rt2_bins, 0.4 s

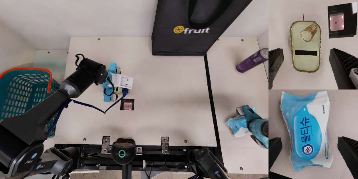R 146 -505 203, 13 -33 -93, -93 -38 0, 94. L 314 83 218, 10 -18 -98, -98 15 -13, 77. Camera 118 -10 844, 28 2 -96, 1 -100 -1

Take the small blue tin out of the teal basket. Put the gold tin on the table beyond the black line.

0 147 180 155 147 141 196 21 118 202 149 146 127 145 3
